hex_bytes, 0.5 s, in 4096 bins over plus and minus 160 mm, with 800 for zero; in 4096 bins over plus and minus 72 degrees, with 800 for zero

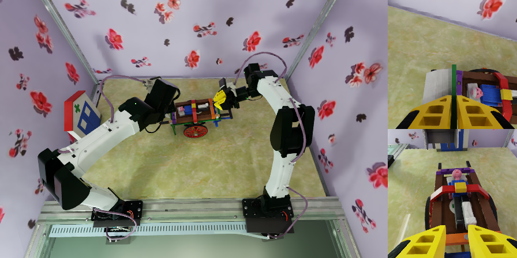R 97 646 512, -90 43 -4, -4 0 100, 22. L -122 590 469, -3 64 77, 97 -17 18, 5. Camera 847, 0 86 50, 100 0 0

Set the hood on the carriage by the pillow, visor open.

800800800800800800C3F7CA8908F47C17F37F2FFF
